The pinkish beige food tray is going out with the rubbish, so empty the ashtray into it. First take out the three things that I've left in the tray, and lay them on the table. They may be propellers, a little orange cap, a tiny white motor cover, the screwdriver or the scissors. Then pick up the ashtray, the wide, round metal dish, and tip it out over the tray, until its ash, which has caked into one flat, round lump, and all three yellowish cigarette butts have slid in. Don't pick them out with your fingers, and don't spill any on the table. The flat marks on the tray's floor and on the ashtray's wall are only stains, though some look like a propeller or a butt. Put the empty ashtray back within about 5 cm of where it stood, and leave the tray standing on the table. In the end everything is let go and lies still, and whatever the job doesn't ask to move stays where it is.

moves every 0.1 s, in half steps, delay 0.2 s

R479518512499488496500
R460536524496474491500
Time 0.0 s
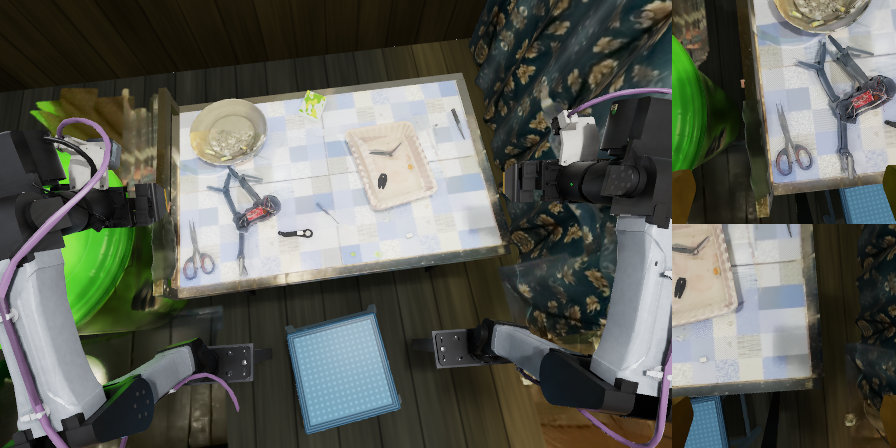C572 R585644317497589545600500506093 L408644308497587548600502503093

R443550536494464488500
R439552546497458485500
R456540541501466486500
R458538542502466484467
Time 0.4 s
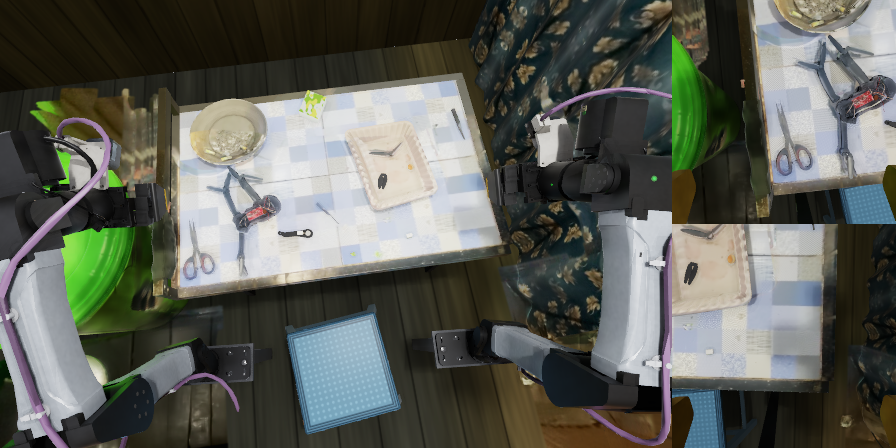C572 R578650319493591541598500518093 L408644308497587548600502503093

R455538545502464484467
R458536540501468486482
R454544541499464485500
R452546542502462484500
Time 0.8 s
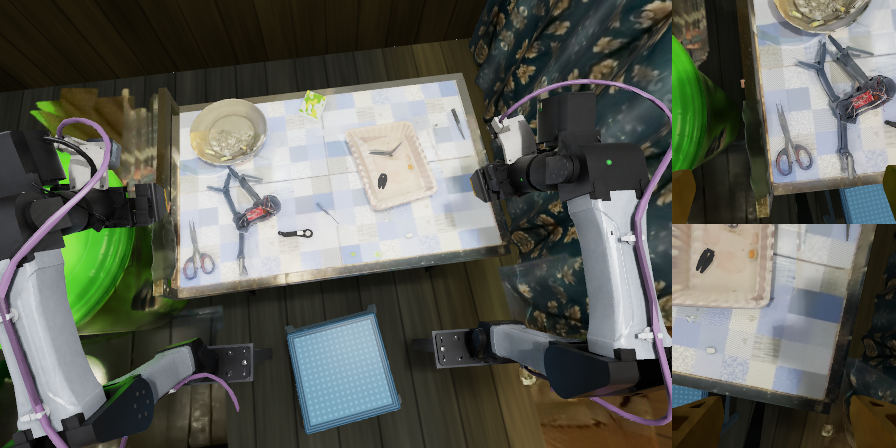C572 R570657324490592537593496536061 L408644308497587548600502503093

R457538537501466486500
R452544539501464486500
R450546540500462484500
R455542535501466486500
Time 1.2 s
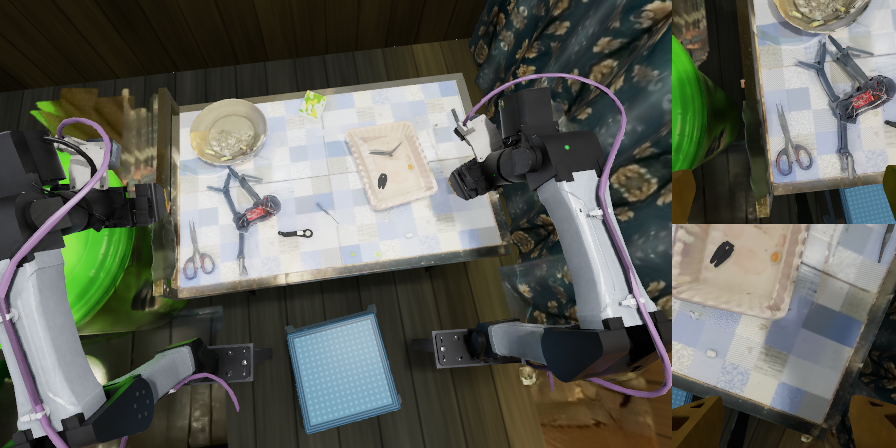C572 R563664329488594533586492551061 L408644308497587548600502503093

R451546538499462485500
R448546540499460485500
R453538537501464486500
R448538540501462486500
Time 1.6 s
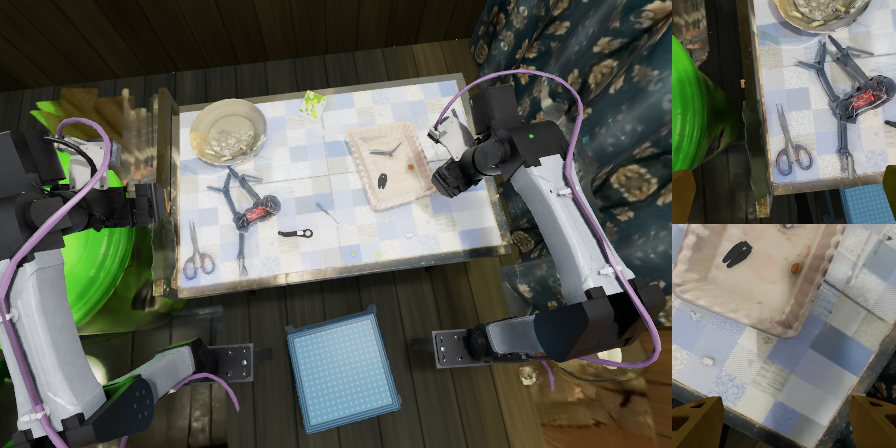C572 R555671333488595529575490565061 L408644308497587548600502503093

R444530547505460487500
R451520544507466489500
R447530545505462489500
R445534543503460486500
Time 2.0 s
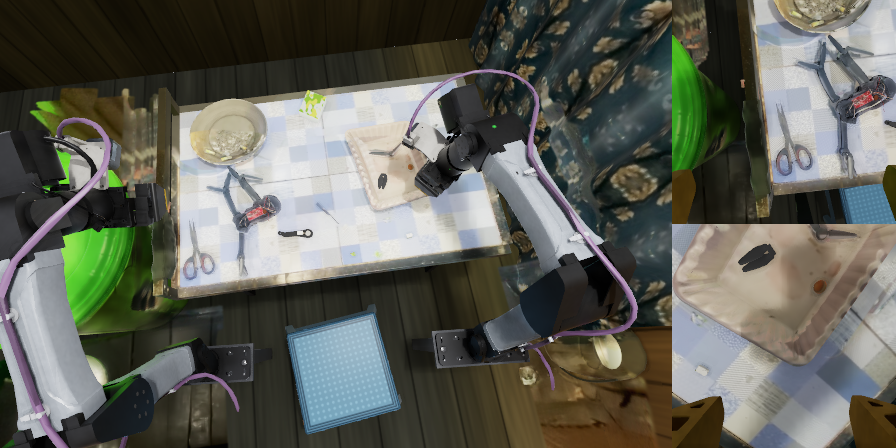C572 R547680337489597523561488578061 L408644308497587548600502503093

R450528540503464488500
R446536539501462488500
R447540537499460487500
R451536534499464487500
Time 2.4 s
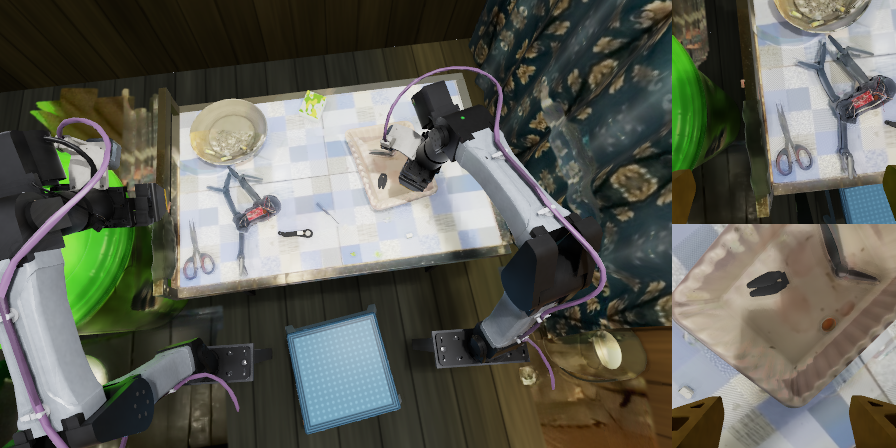C572 R540686343489597520546487588061 L408644308497587548600502503093

R453550528495464487500
R458554521493466486500
R463554518491470486500
R471546510491474486500
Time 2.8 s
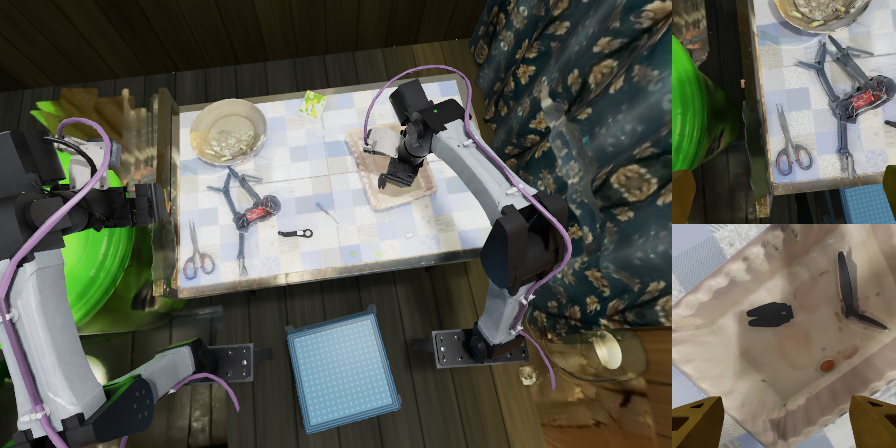C572 R532693348490598517531487594061 L408644308497587548600502503093

R481538504490480488500
R488532497490484490500
R495530493488488489500
R497532487486490489500
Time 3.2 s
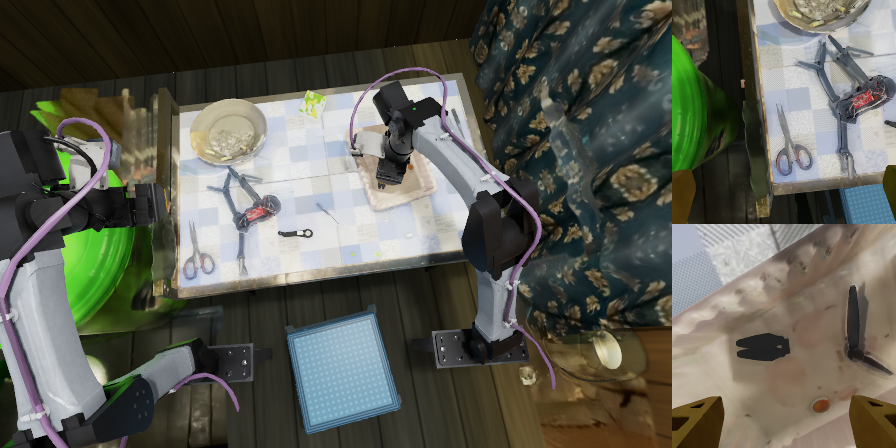C572 R527701352492599514521488597061 L408644308497587548600502503093

R497530485486490489500
R498528483488490489500
R498524483488490489500
R498524483488490489500
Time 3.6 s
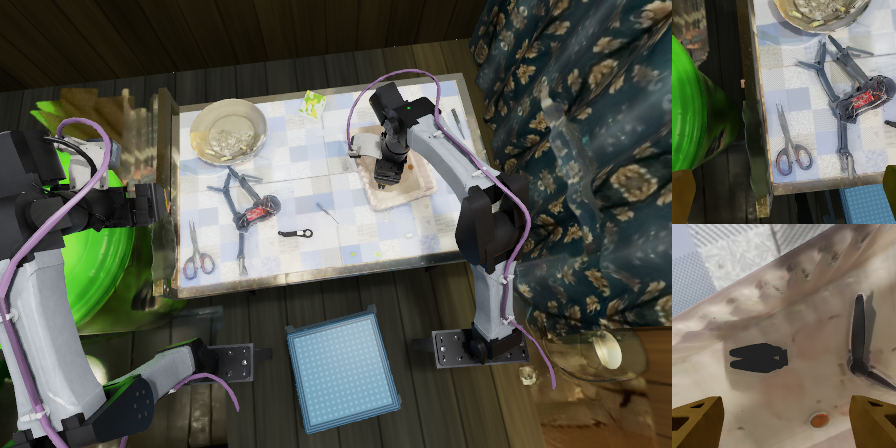C572 R527704353493599511518490598061 L408644308497587548600502503093

R497522485488492489500
R500518484490494492500
R502514482490494492500
R502510482490494492500
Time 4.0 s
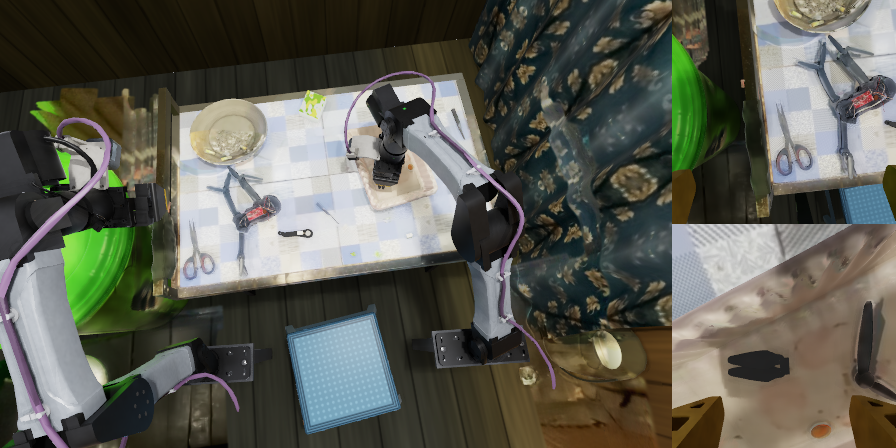C572 R526707353494599510516491598061 L408644308497587548600502503093

R502510482492494492500
R502510482492494492500
R502510482492496492500
R502510482492496492500
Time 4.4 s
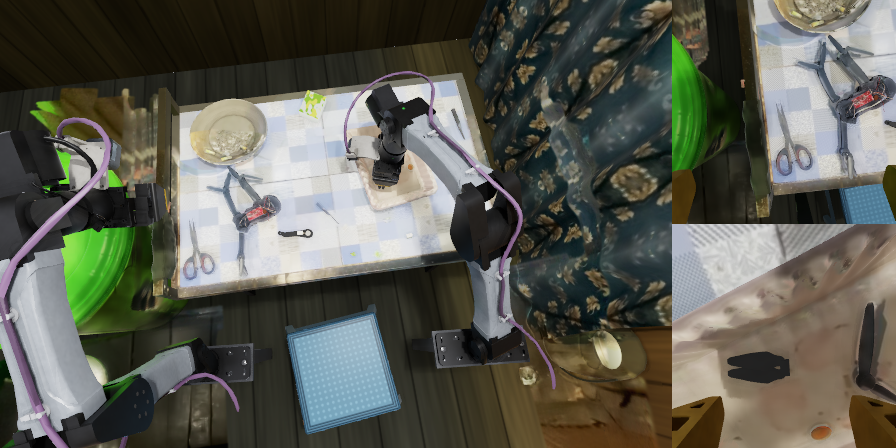C572 R526707353494599509515492598061 L408644308497587548600502503093

R502510480492496492500
R502510482492496492500
R502510482492496492500
R502510482492496492500
R502510480492496492500
R502510482492496492500
R502510484491496494500
R503510484491496494500
R503510486493496494500
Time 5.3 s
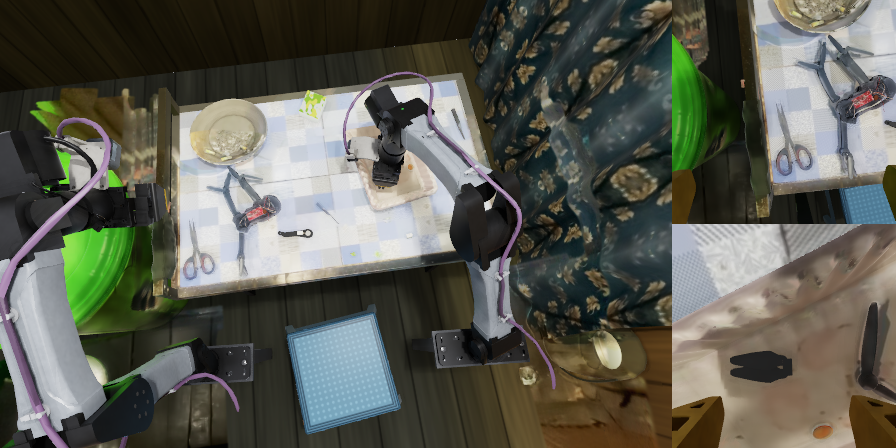C572 R526707353495599509515492599061 L408644308497587548600502503093

R503508488493496494500
R503506488493496494500
R503506488493496494500
R503506488493496494500
R503508488493496494500
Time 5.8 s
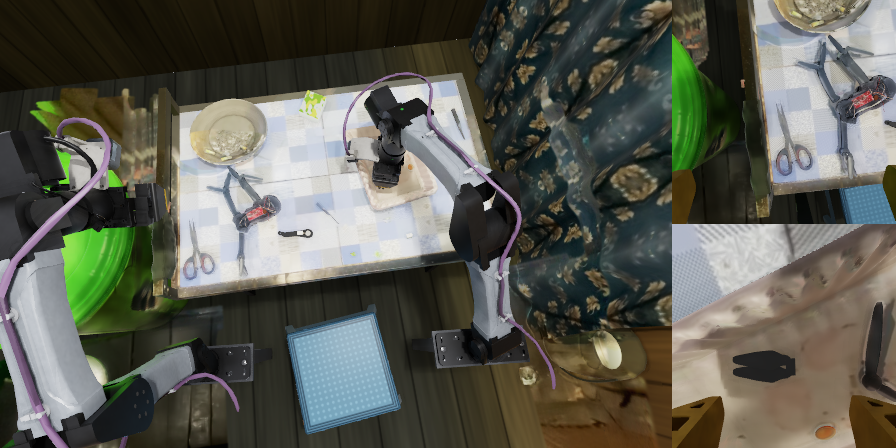C572 R526707352496600508514493599061 L408644308497587548600502503093

R503508488493498494500
R502508490493498494500
R502508490495498495500
R500506490495498497500
R501506488495498497500
R503506488495498497500
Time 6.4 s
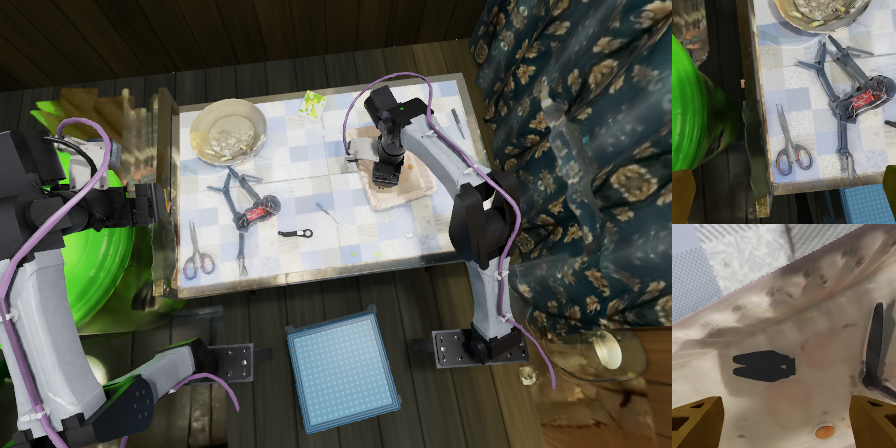C572 R526707352496600508514493599061 L408644308497587548600502503093

R501512488493498494500
R501518486491500494500
R501524486489502493500
R501524486489502493500
R499524485489504493500
R500522484491506494500
R500522484491506496500
R500520484491506496500
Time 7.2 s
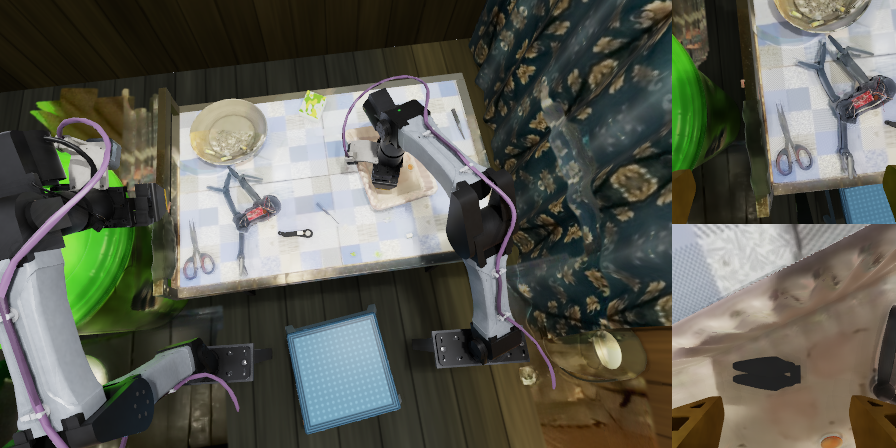C572 R526710352497600505514495599061 L408644308497587548600502503093

R502526484489506493500
R504530482489504493500
R504532482487504493500
R502526484489504493500
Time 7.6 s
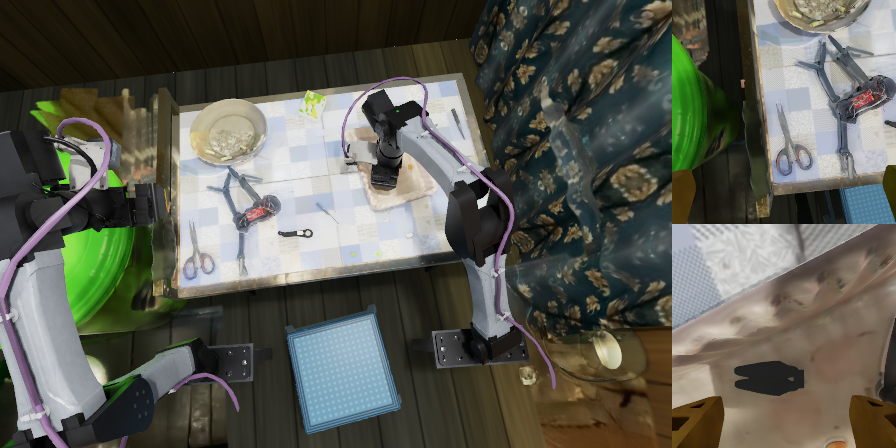C572 R526712352498600504515496599061 L408644308497587548600502503093

R502526484489504493500
R502526484489504493500
R502524484489502493500
R503520484491502494500
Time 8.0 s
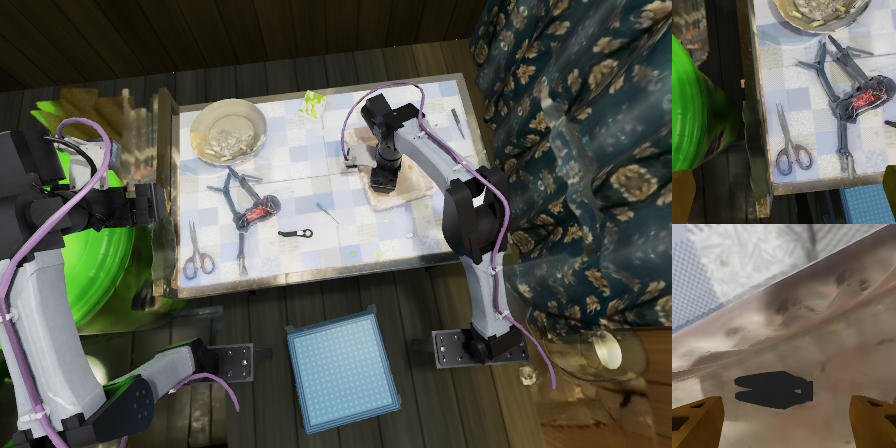C572 R526715351499600502516498599061 L408644308497587548600502503093

R503520484491502494500
R503522484491502494500
R504526482489502493500
R504528482489502493500
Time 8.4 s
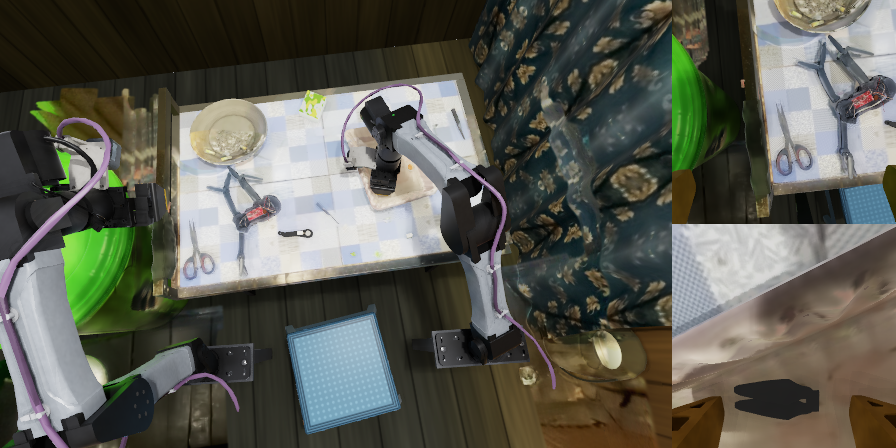C572 R526717351500600500516500599061 L408644308497587548600502503093

R504528482489502493500
R500500500500500500500
hold
hold
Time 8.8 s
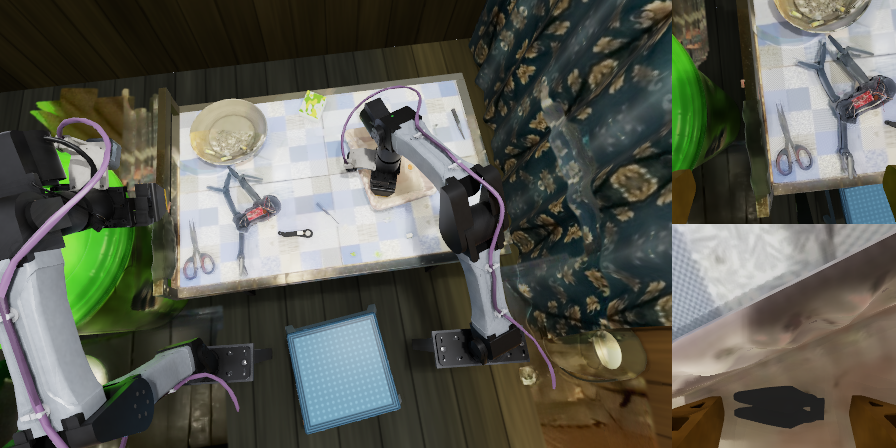C572 R526718350500600499516501599061 L408644308497587548600502503093

hold
R500506500
R500512500
R500516500
R500516500500500500495
R501516496498500500495
R503516495498500498494
R503516495498500498494
R503516495498500500494
R501516494498500500494
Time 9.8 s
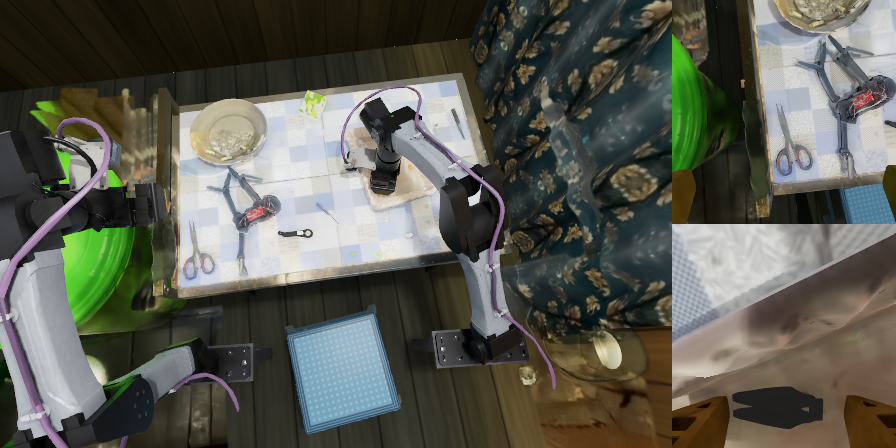C572 R526718350500600500516500599055 L408644308497587548600502503093

R501516494498500500494
R503516495498500500494
R503516495498500498494
R503516495498500498494
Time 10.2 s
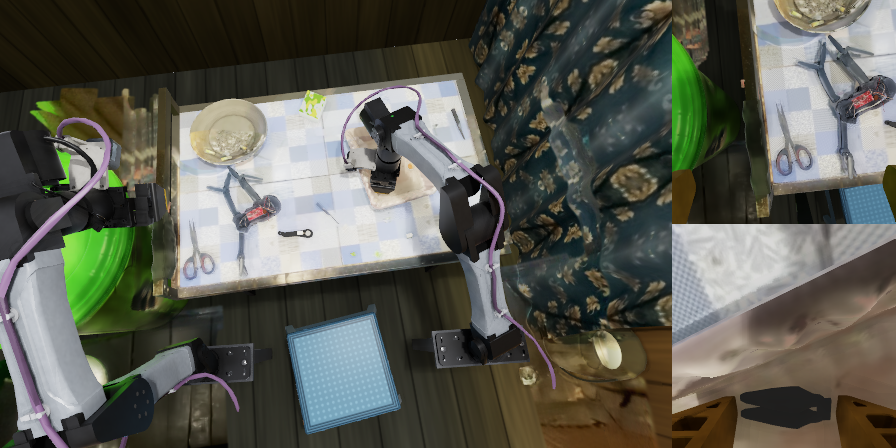C572 R526718350500600500516500599046 L408644308497587548600502503093

R503516495498500498494
R501516494498500500495
R501516494498500500495
R501516494498500500507
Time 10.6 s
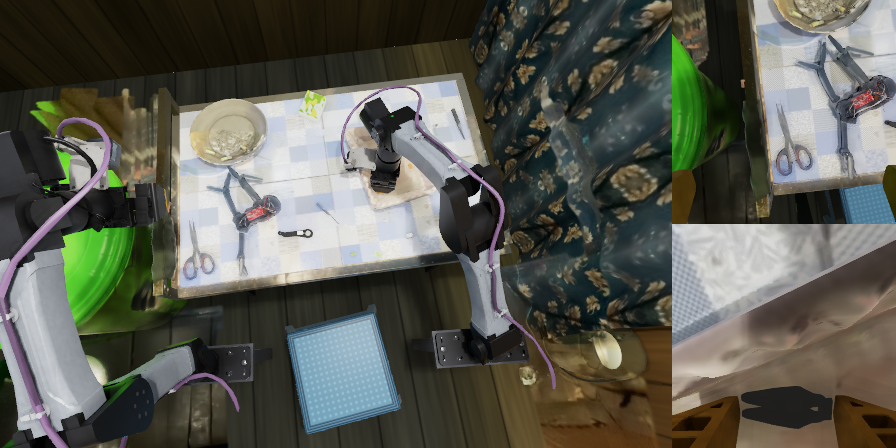C572 R526718350500600500516500599044 L408644308497587548600502503093

R501516494
R503516495
R503516495
R503516495
R501516494
R503516495
R503516495
R500500498500500500500
R500486502504500501500
R497466505507500504500
R496448509513500507500
R491406514522500511500
R487362520531500515500
R453342516535490518500
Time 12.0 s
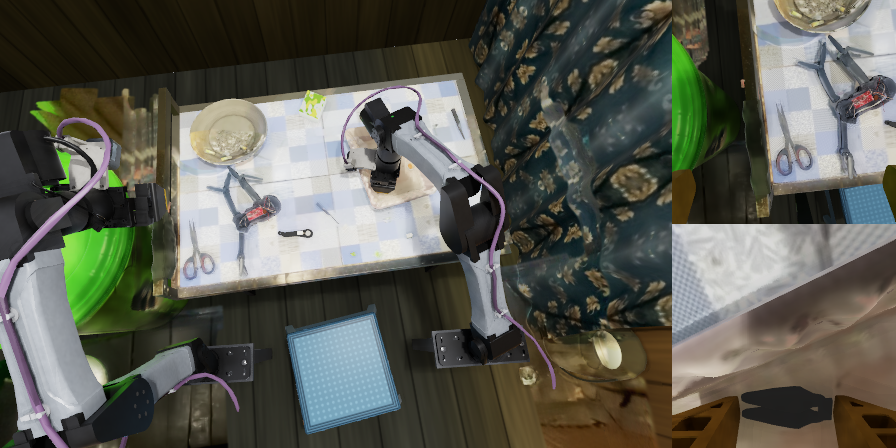C572 R526718351500600501516499599044 L408644308497587548600502503093

R421346507535478518500
R398392496524470512500
R395432483513466505500
R407460475504468501500
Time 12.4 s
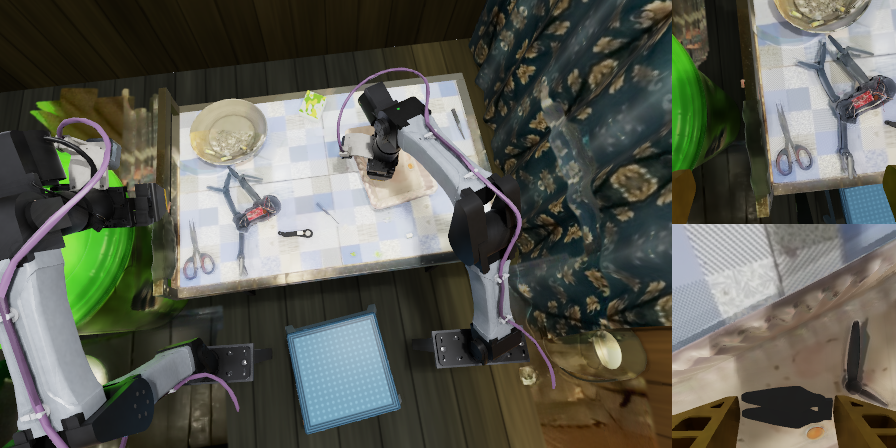C572 R519701354492598516512485598044 L408644308497587548600502503093

R443492479497478495500
R457536474488480489500
R462560469483480486500
R453564471483476486500
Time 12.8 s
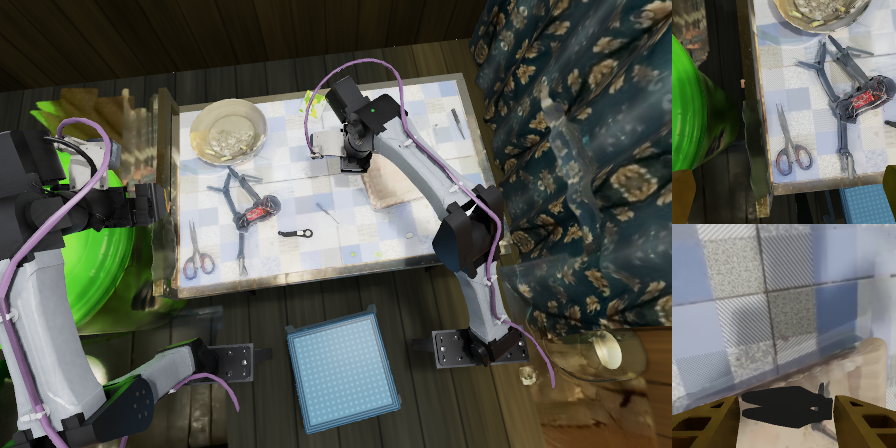C572 R503693352485597522498478597044 L408644308497587548600502503093

R466570470483482486500
R486568472483488486500
R506562475483494486500
R512552484484496488500
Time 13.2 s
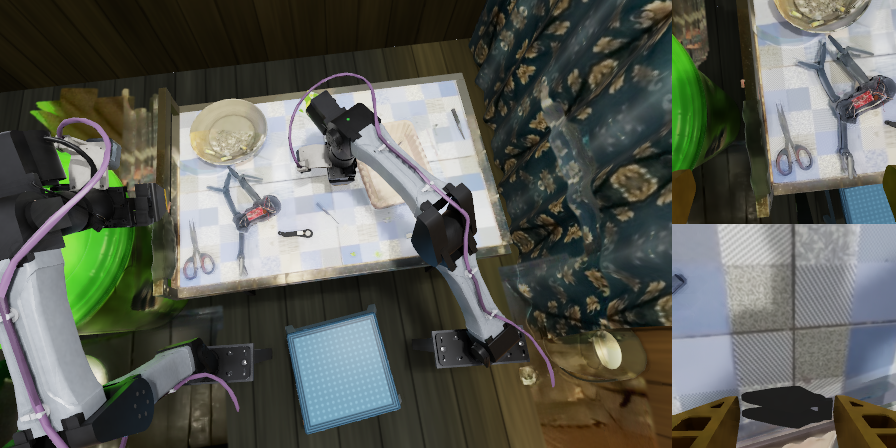C572 R496704350489598514488485598044 L408644308497587548600502503093

R509538488488496491500
R508530490489496493500
R508524490491498494500
R508522490491498494500
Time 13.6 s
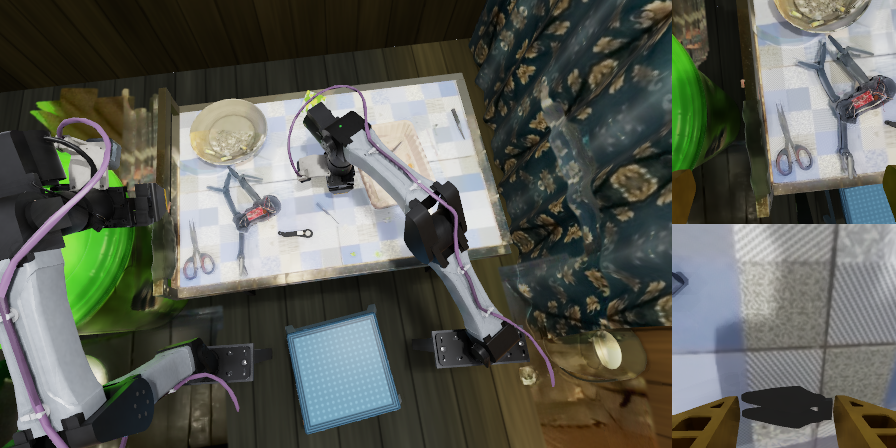C572 R497712348494599509486491599044 L408644308497587548600502503093

R508524490491498494500
R509524488491498494500
R509522488491498494500
R509522488491498494500
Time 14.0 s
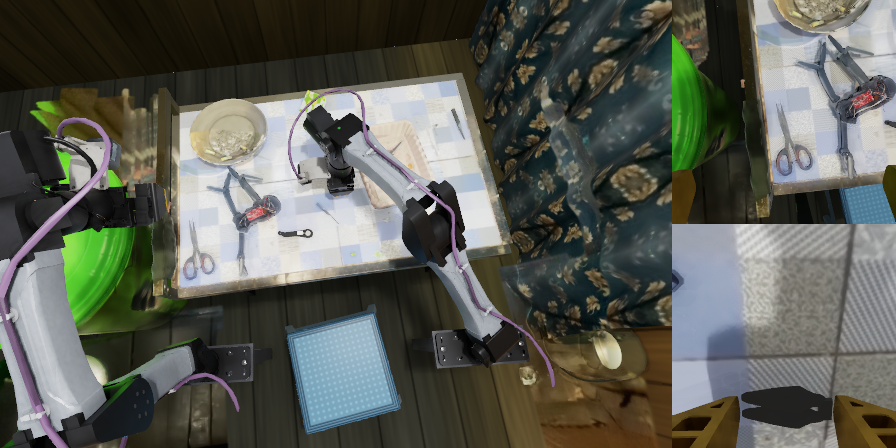C572 R497715348495600507486493599044 L408644308497587548600502503093

R509524488491498494500
R509522488491498494500
R507516489491498494500
R507512489493498496518
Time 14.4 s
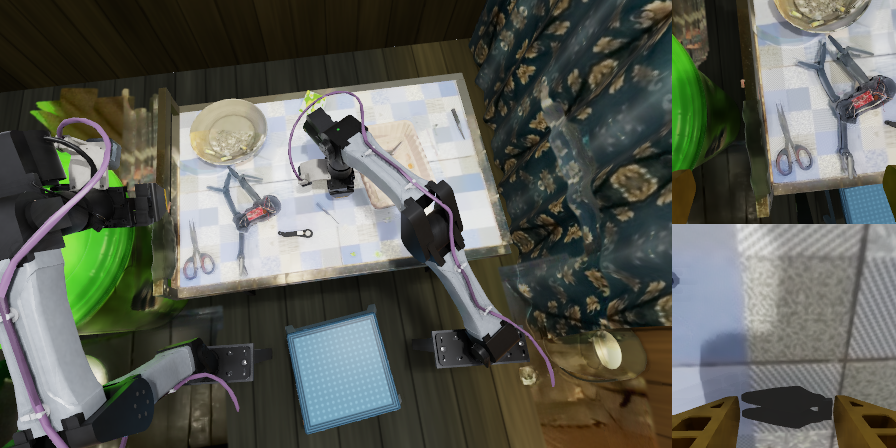C572 R497717347496600505486494599044 L408644308497587548600502503093

R507508489493498496518
R508504490493498496511
R508504490493498496500
R507504489493498496500
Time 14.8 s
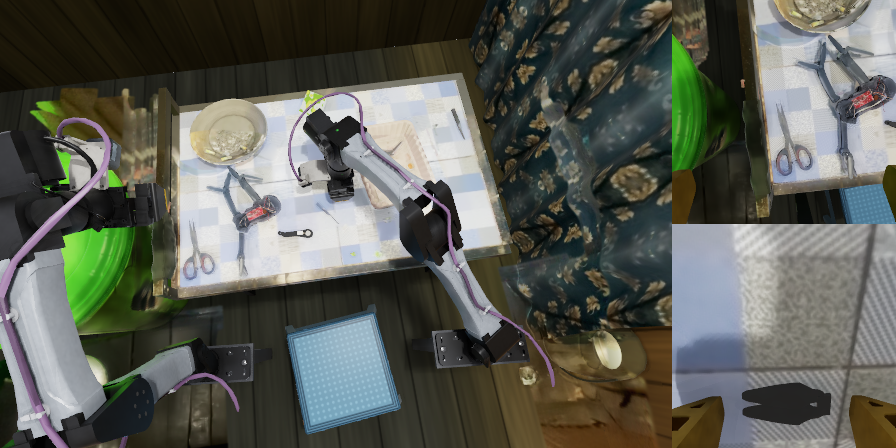C572 R497718347497600505486495599061 L408644308497587548600502503093

R507504489493498496500
R508504490493498496500
R509506488493498496500
R509506488493498496500
R509506488493498496500
